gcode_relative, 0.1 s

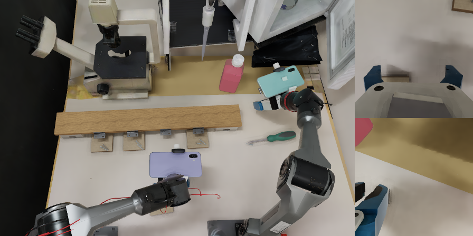R 463 -393 42, 48 12 -87, 31 -95 5, 18. L 170 -34 49, 28 0 -96, 14 -99 4, 97. Camera 31 -43 973, 38 -2 -92, -4 -100 1

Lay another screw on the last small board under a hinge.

T1 G91 G1 X3.4 Y-5.5 Z-0.9 A0.0 B0.0 C-0.2 S19.0
T2 G91 G1 X-12.8 Y7.0 Z-3.4 A0.3 B0.2 C0.0 S97.6
